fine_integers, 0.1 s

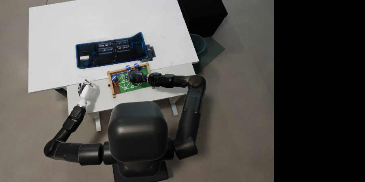R 477 11 126, 45 26 -85, -21 96 18, 53, tips -34 80 169, -36 151 179, -33 94 115, -52 95 113, -70 99 108. L 440 329 154, 88 43 -19, 47 -87 17, 35, tips 3 88 165, 5 145 178, 14 99 112, 32 102 111, 50 107 111. Camera 25 -5 1151, 31 -2 -95, -8 -100 -1
47659,1109,12613,-2179,26209,3137,5302,-3355,8024,16878,-3638,15079,17950,-3314,9360,11516,-5197,9489,11280,-7020,9856,10843,44045,32902,15352,-21799,-7152,-18737,3517,323,8785,16455,531,14482,17757,1356,9928,11153,3207,10232,11083,4953,10709,11051

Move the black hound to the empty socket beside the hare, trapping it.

47673,872,12575,-2114,26249,2996,5891,-3352,8089,16869,-3638,15050,17951,-3314,9360,11516,-5197,9489,11279,-7017,9857,10837,44034,32915,15336,-21792,-7178,-18759,4120,323,8784,16455,532,14430,17747,1356,9928,11152,3207,10232,11083,4953,10709,11051
